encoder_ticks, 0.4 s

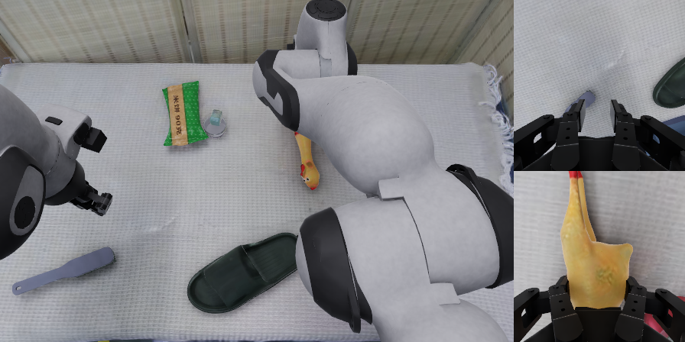R joints 17 49 -11 -82 11 130 -48, 715 -145 45, 0 0 -100, 10 -99 0, 53. L joints 2 -24 -1 -150 0 126 -26, 396 254 249, 0 0 -100, -32 -95 0, 30. Camera 208 -28 863, 38 0 -92, 1 -100 1
2240,2609,1925,1112,2170,3531,1499,53,2066,1778,2037,343,2044,3483,1756,30

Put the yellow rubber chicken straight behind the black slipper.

2241,2594,1923,1109,2167,3519,1501,13,2066,1778,2037,343,2044,3483,1756,30
